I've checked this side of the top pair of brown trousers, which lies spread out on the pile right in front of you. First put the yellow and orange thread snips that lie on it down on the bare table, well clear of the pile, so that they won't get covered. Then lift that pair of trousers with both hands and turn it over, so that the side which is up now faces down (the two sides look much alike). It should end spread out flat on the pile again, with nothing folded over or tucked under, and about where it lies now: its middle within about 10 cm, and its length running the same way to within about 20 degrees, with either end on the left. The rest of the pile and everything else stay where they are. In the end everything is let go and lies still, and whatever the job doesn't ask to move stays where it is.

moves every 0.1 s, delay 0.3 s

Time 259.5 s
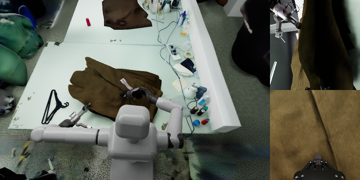C561 R470799410439571536567522571000e580743349 L405796382553514583483598494017e373711299

L499504496
L499504496
L499504497
L499504497
L499504497
L499503498
L499502499
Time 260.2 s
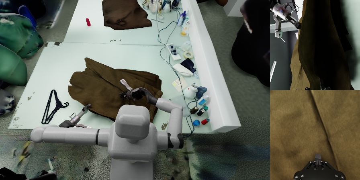C561 R470799409439571536567522571000e580744349 L405796380553514584484598494017e373711299

hold
hold
hold
R505488497
R510476492
R520462485500502501500
